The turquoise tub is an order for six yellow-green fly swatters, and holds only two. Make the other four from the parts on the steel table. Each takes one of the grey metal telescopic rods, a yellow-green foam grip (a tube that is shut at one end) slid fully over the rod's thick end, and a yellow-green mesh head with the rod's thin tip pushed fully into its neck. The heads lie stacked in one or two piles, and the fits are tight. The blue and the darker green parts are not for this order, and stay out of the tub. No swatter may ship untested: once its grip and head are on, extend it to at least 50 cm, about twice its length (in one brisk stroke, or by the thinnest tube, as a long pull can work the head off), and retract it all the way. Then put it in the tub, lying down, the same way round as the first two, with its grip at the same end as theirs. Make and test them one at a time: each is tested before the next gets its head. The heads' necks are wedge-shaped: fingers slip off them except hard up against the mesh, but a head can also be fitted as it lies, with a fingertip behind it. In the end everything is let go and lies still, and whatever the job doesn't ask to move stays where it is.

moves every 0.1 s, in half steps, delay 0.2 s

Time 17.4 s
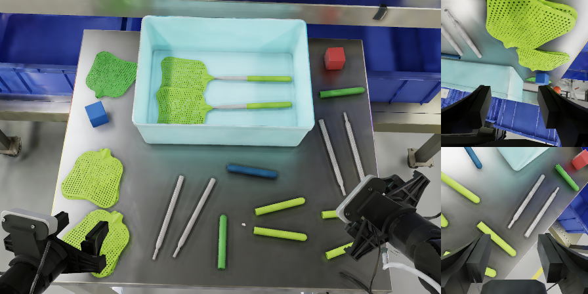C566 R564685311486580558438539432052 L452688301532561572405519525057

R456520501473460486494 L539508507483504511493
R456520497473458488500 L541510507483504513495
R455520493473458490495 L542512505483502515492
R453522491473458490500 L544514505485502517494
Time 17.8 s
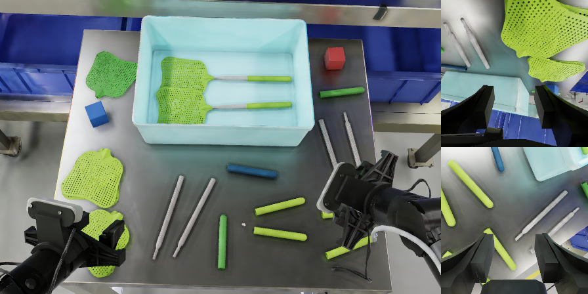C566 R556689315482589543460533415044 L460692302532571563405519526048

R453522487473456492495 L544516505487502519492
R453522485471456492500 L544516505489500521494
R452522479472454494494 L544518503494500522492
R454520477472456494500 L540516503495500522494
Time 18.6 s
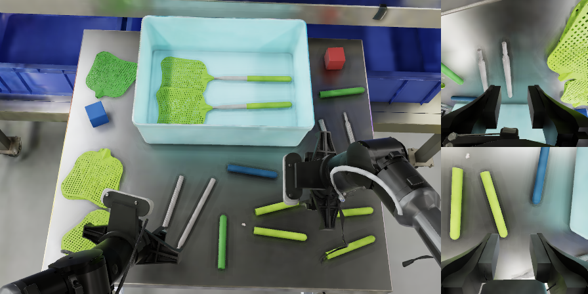C566 R543699319478596515501516401034 L478701301523584550405509529033

R481496463482478499500 L497492508505496514500
R485492461482482501493 L491488511507496512495
R487490461484484501493 L485486511507496512494
R485490461482482501500 L487484509509496511500
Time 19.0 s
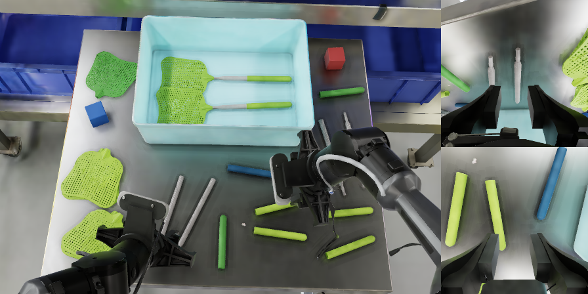C566 R539702319478597509511512401033 L481703300521585548405507530032

R485490461482482501500 L487484511509496511500
R485490461482482501500 L485484511509494511500
R485488459482482501500 L485484511509494511500
R491484458484486501500 L481482511509494511500
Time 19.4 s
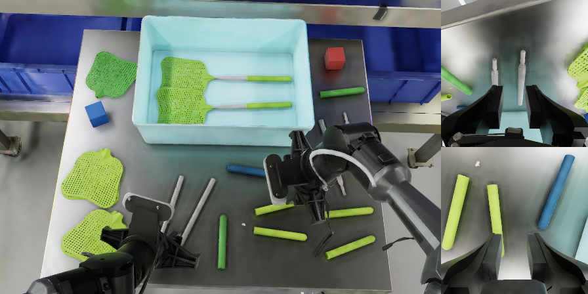C566 R537704319478598504518508402028 L483704300521585548405506530027

R495478458486490501500 L479480513509496511500
R499476460486492501500 L477478514509496509500
R499474460486494501500 L477478514509496509500
R501474460486494501500 L477478514509494509500
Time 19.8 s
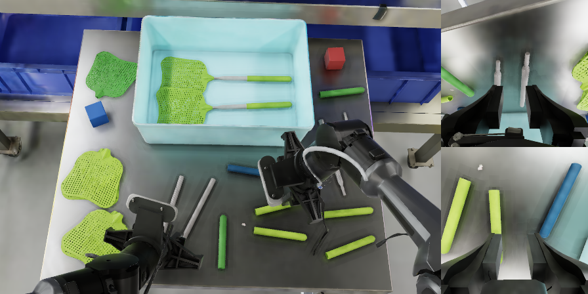C566 R535706319478598501523506403028 L484705300520585548405506530027

R501474460488496501500 L475478514509494509500
R502476464490496501500 L477480512507496510500
R502482470492496501500 L481484509505496508500
R503490478492498501500 L486490505502498506500
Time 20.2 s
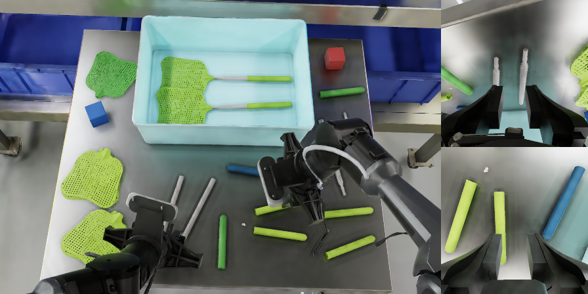C566 R535704317478598499524504403028 L483703301518585550404503529027

R503498486494498500500 L492496503
R503500492 L496500500
R504500498
R502502498
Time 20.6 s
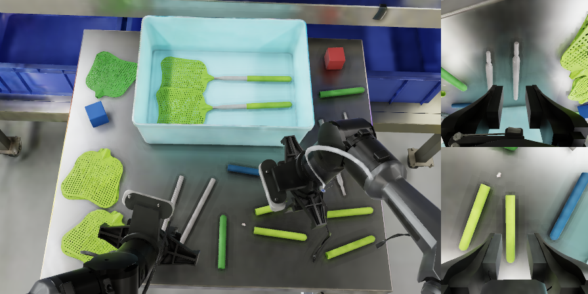C566 R535702315478597496525502403028 L481702302516584551404501528027

hold
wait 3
R504514498 L496514498
R504524496498500498500 L494524498500498502500
R502522498 L494524496
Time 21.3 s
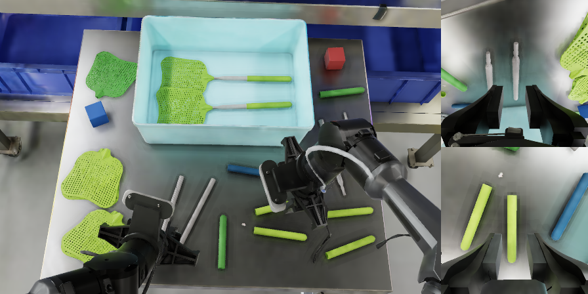C566 R536703314478597495525501403028 L481702301516584551404500529027

R500522504 L496528498
R498526504 L500530498
R498528506 L502530498
R496528506 L500530498
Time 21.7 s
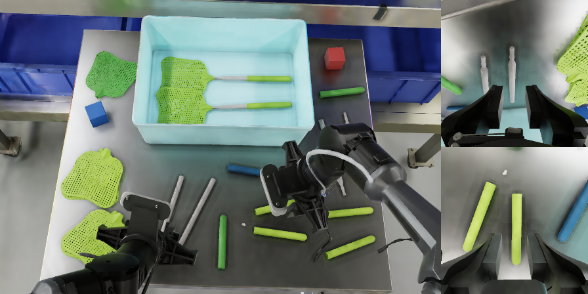C566 R536705313478597494526500403028 L480704302514584552404499527027

R496526506 L500530498
R496526504 L498530498
R496522504 L498526498
R496516504 L496520498
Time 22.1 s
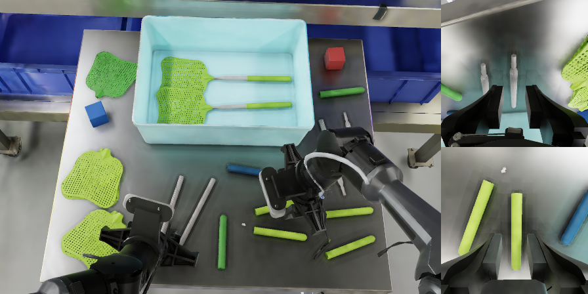C566 R536708313478597494525500403028 L481707302515584552404500527027

R496512504 L494516498
R498510504 L494514498
R498510504 L494514496
R498510502 L494514496
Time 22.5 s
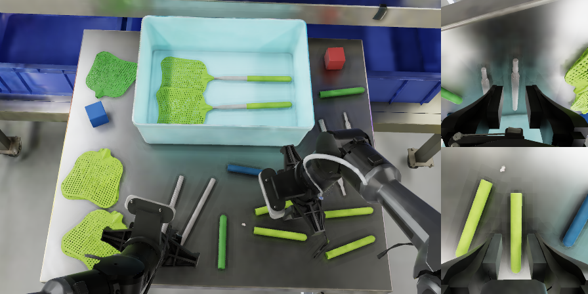C566 R536709313478597494525500403028 L481708302515584552404500528027

R498508502 L494510498
R498506502 L496508498
R498506500 L496508496
R498502500 L496504496
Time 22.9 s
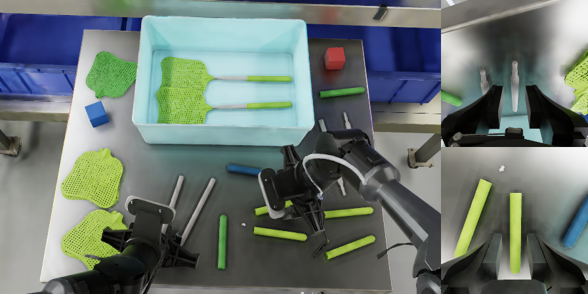C566 R536709313478597494525500403028 L481709302515584552404500528027

R498498502 L496500496
R498498502500500500480 L496500496498500502473
R498498502500500500480 L496500496498500500473
R498498502500500500490 L498500496498500500486
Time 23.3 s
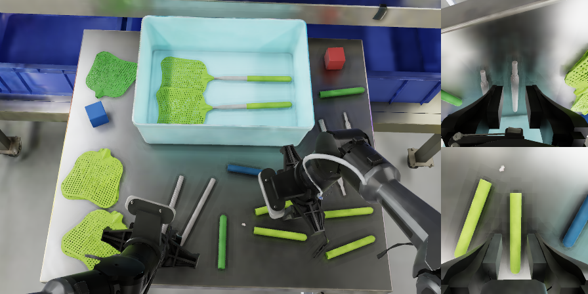C566 R536709313478597494525500403023 L481709302515584552404499529021

L498500496498498500492
L498500496498498500493
L498500496498498500493
R498498502500500500504
hold
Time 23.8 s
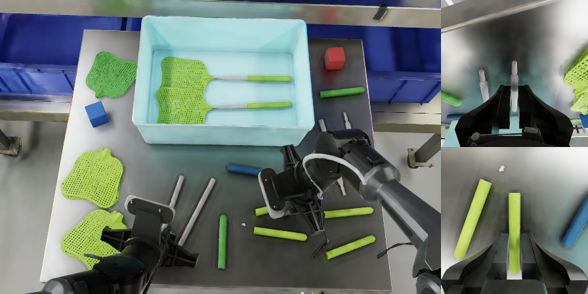C566 R536709313478597494525500403012 L481709302515584552404499529008

hold
hold
R500496496 L498476494500502502493
R500490496 L495452486502506502493
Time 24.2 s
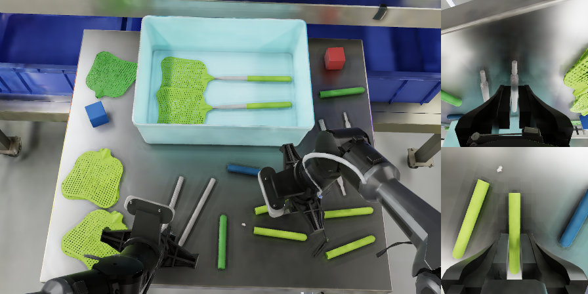C566 R536709314478597495525501403012 L481709302515584552404500528008

R500484498 L493444492509520507493
R500478498 L498440504515532511493
R500472498 L503450514519540515493
R500466498 L505454518521542517493
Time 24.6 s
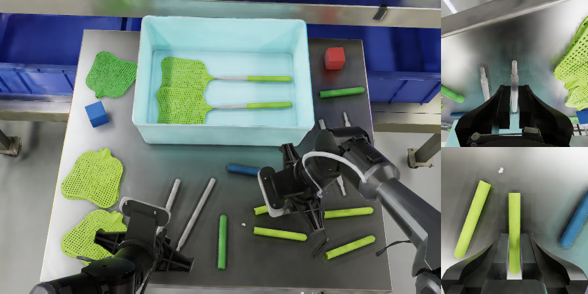C566 R536708314478597494526500403012 L479705299515585550405497532008

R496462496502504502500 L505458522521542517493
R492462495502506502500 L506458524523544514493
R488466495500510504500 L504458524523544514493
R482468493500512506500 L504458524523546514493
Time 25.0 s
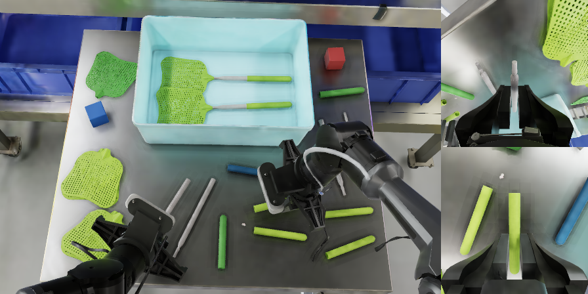C566 R535704313477597494525500403012 L478700300518583553416485552008

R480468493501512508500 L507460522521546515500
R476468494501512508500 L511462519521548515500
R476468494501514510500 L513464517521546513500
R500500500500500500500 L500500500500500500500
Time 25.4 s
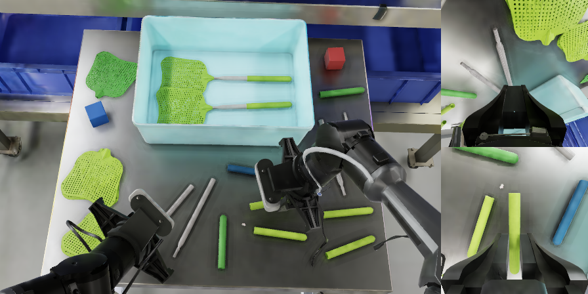C566 R532700313475597495520500402012 L476696303521580556432472567000

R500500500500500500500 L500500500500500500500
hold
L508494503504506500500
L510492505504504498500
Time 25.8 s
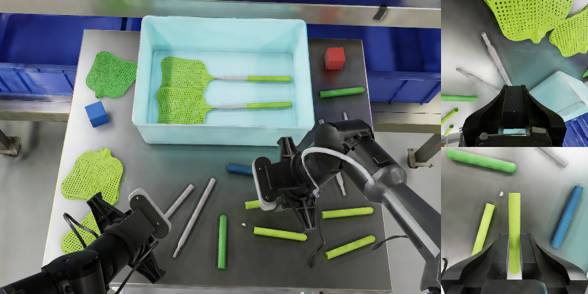C566 R531699312473596495517500401012 L475695303521580555437468571000

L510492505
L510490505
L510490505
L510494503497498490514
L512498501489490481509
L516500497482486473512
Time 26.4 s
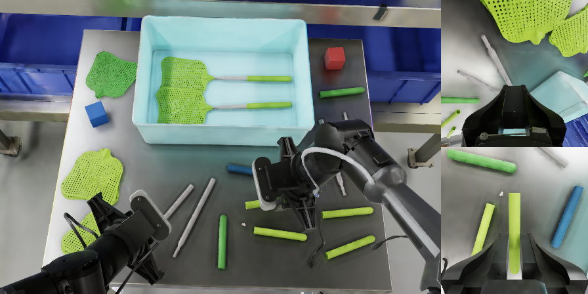C566 R531699312473596495517500401012 L474695303521581555438467572001

L518500495480484471506
L520498495480484469512
L520496497480484467509
L522498501486488473508
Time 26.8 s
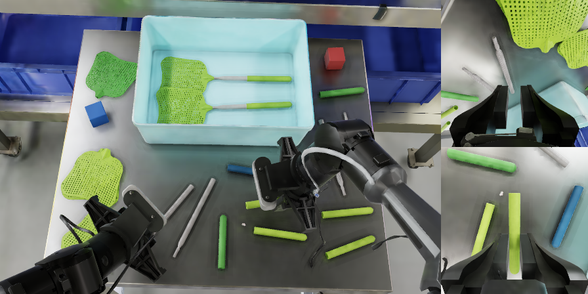C566 R531699312474596495517500401012 L474697302524584549430481568017

L522500503493492478500
L518502503497496482500
L516508503497496486500
L516508503497498488500
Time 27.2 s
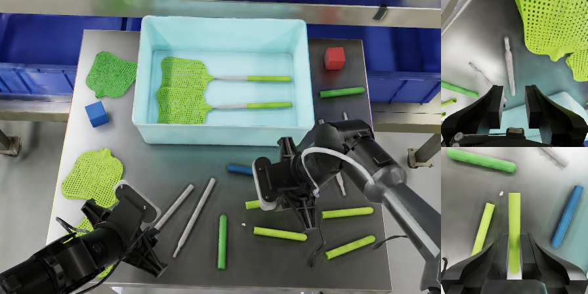C566 R531699312474596495517500401012 L475698301529585544424493564026

L516504505499498490500
L516498505501500490500
L516496505501500490500
L514496505501500492500
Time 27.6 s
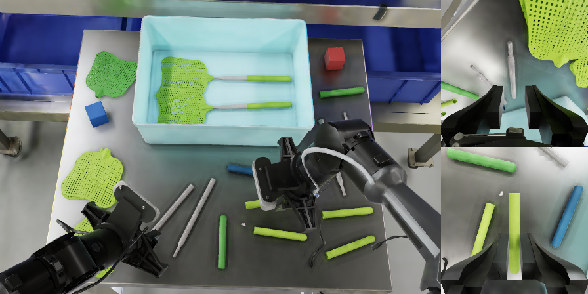C566 R531699312474596495517500401012 L475700301530585542423496563026

L514494505501498492500
L512496503502498494500
L508496503
L504498502
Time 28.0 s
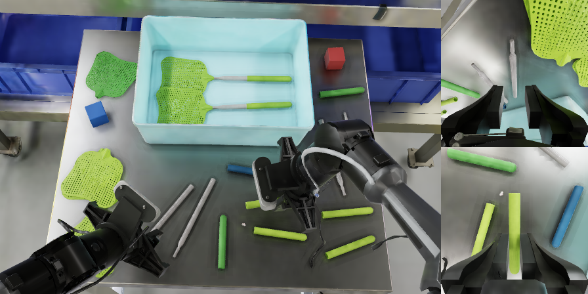C566 R531699312474596495517500401012 L476700301532585542423498563026

hold
hold
hold
hold
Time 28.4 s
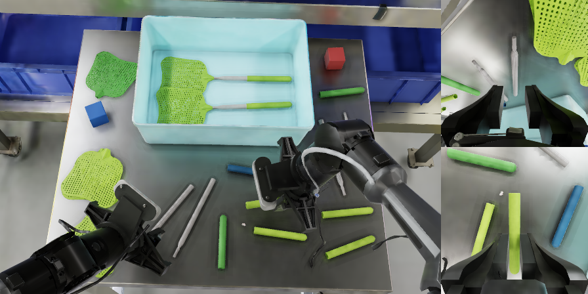C566 R531699312474596495517500401012 L477700302533584543422499562026

L498514498
L496526498498500500500
L496530498
L498528498
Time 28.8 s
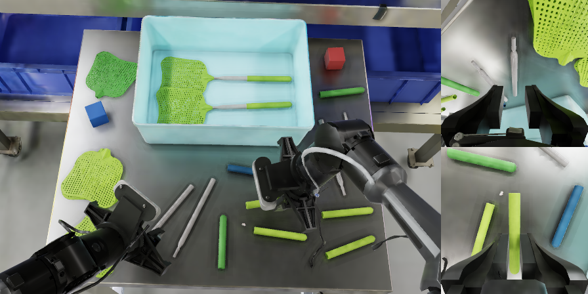C566 R531699312474596495517500401012 L477701302533584543422499563026

L498522500
L498520502
L498512502
L498512502
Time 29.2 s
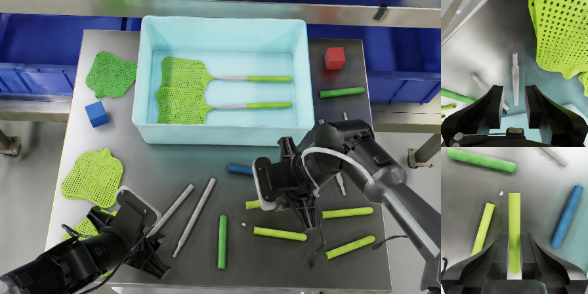C566 R531699312474596495517500401012 L477705301533584542422499563026

L498514502
L498516502
L498512502
L498506502
